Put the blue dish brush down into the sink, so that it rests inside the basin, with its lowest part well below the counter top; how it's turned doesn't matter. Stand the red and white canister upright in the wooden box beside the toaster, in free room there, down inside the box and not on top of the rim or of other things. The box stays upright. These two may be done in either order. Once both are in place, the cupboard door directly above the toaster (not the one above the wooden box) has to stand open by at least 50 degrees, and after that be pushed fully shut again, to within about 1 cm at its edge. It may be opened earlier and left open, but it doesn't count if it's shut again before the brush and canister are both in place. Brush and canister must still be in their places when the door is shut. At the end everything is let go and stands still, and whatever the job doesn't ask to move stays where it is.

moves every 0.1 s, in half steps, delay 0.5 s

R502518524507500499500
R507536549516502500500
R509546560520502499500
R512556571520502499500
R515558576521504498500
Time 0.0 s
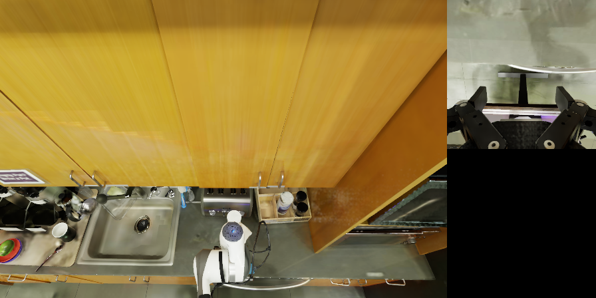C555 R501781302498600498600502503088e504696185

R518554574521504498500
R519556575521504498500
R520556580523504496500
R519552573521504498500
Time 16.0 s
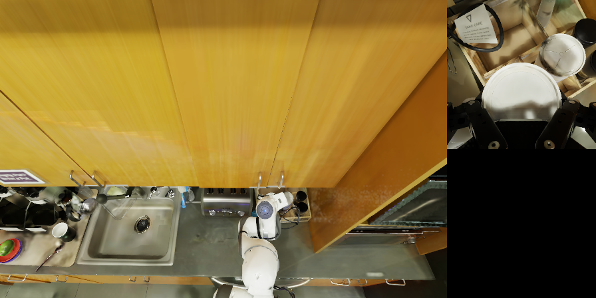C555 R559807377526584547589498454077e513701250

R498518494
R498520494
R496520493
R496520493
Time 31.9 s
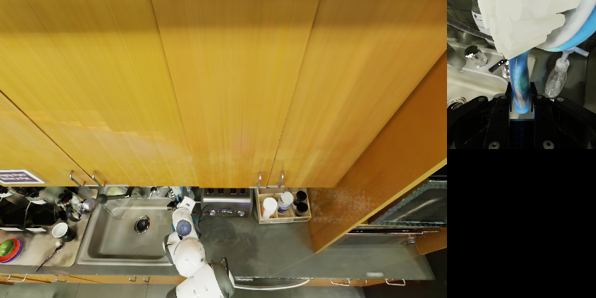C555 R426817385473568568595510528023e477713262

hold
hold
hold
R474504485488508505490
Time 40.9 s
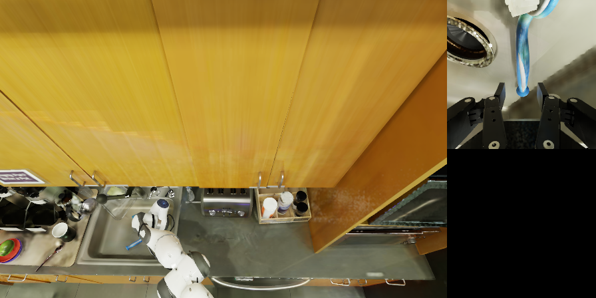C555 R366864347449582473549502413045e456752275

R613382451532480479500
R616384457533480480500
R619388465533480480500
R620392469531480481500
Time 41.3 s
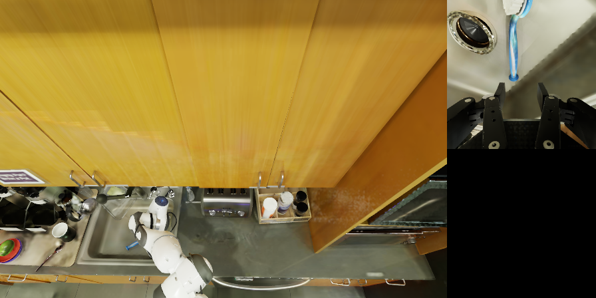C555 R379844343457588481556509417045e461729267

R621396473531480481500
R621400479533480483500
R619400483533480483500
R618400484533480483500
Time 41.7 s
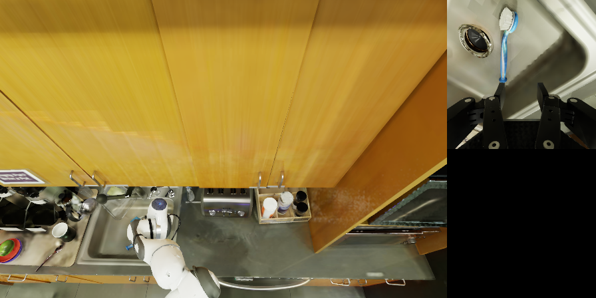C555 R395826339468594492563515424045e470710253

R615400487534482482500
R613398488534482482500
R612398490536482483500
R613396491536482483500
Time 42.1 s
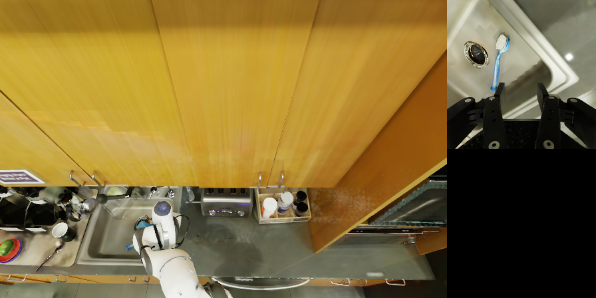C555 R415811338478597504572519433045e482699241

R615394494536482483500
R618394497536482483500
R618392497537482482500
R618392497536480480500
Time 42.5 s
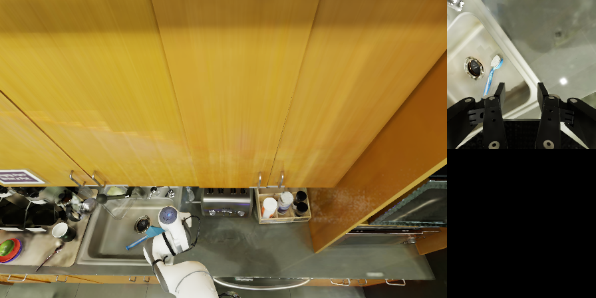C555 R433797337487598517579521443045e497693228

R618392497537478479500
R618390500536476478500
R619390499538478476500
R619388502536478475500
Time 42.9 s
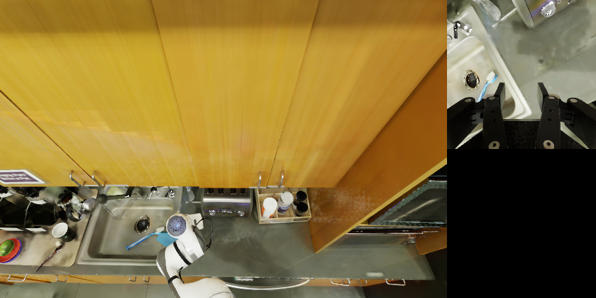C555 R451782337493594532585523452045e510691214

R619388502536478475500
R620388503536478475500
R622388505536478475500
R623386506536478475500
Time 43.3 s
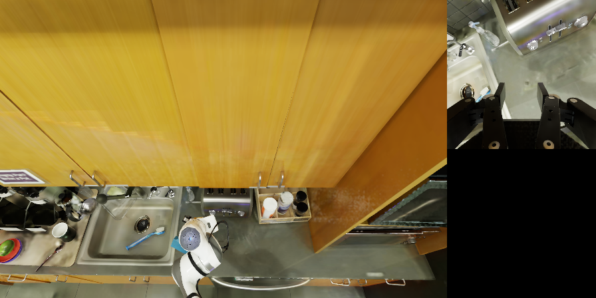C555 R469768336497588547590522463045e521694199

R623386506538478473500
R623386506538480473500
R623386506536480475500
R624384505535480473500
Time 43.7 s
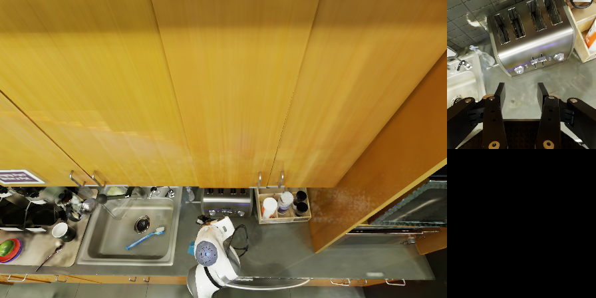C555 R487753336501580560595519474045e527700185

R622386512535482473500
R622384520534484472500
R604400546528488474500
R584414568522490476500
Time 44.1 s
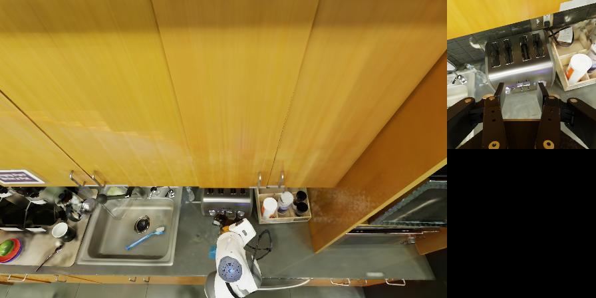C555 R505738335501569573598514485045e533707175

R558432574514494480500
R535448591511496483500
R523458598507498484500
R518464600507498484500
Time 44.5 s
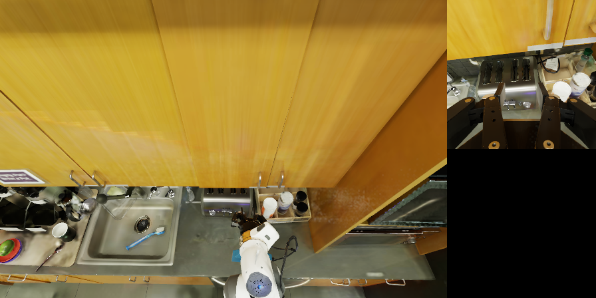C555 R522725336500557582600508495045e537712170

R517466582504500483500
R515466574504500483500
R514464567506500485500
R513464562505500488500
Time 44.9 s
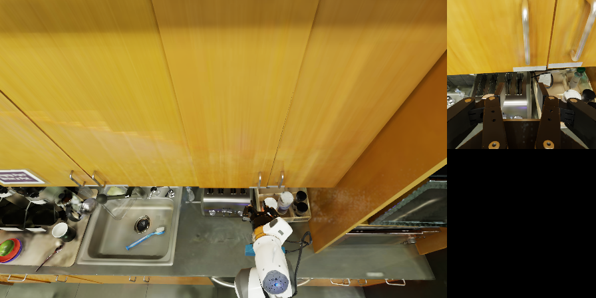C555 R528721343498552585600507498045e539711174

R512466558505500488500
R511466553505500488500
R510466552505500488500
R510466549505500488500
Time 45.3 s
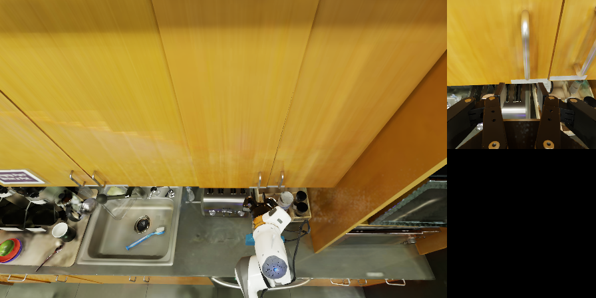C555 R529721351499552585600505498045e539706182

R508468550505498490500
R507468546505498490500
R507466539505498490500
R507466533505498490500
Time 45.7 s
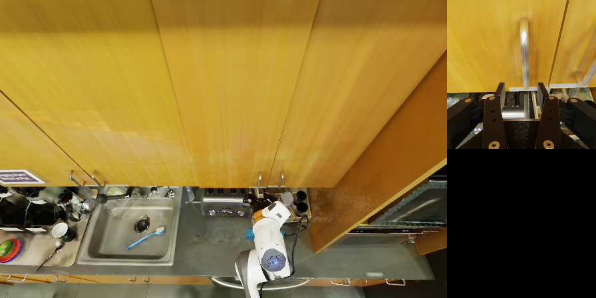C555 R529721355500552585600504498045e538704186

R506464529505498490500
R506466526505498490500
R506466526507498489500
R505472525505500490500
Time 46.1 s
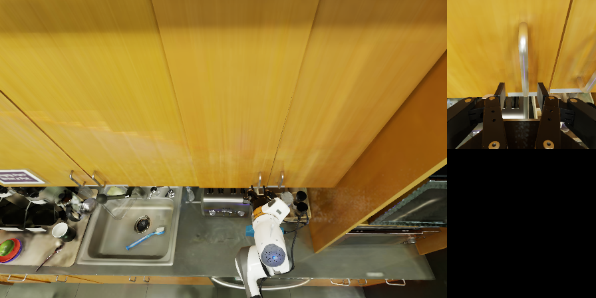C555 R530722357500552585600504498045e538703188

R503482519502500493500
R502490512
R500496503
hold
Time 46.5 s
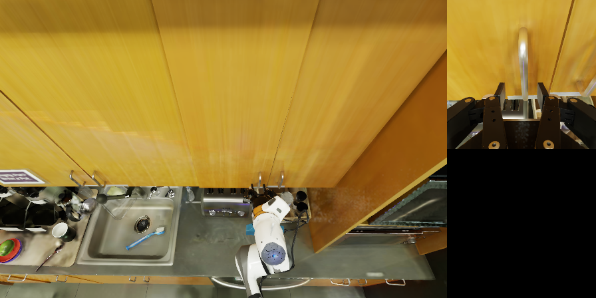C555 R530719359500551586600502499045e537702190

R500500494
R499500493
R499500493
R499500493
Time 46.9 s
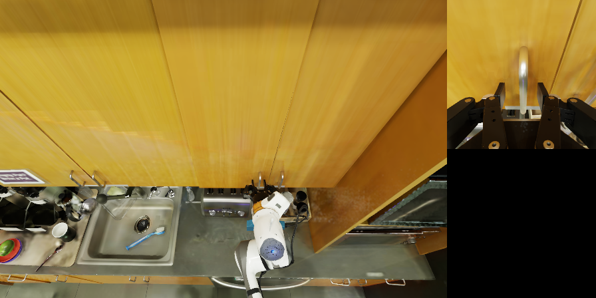C555 R530717362502550586600499499045e536701192

R499500493
R499502493
R499502493
R499504496
R499506496
R499506496
R500506497
R500504497
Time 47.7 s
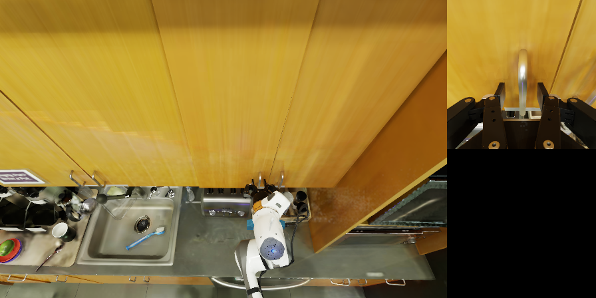C555 R531716362502550587600499499045e536701192

hold
hold
hold
hold
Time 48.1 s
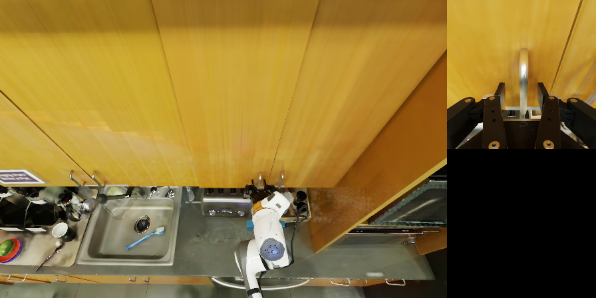C555 R530717361501550587600500499045e536701192

hold
hold
R501500502500500500460
R501500502500500500460
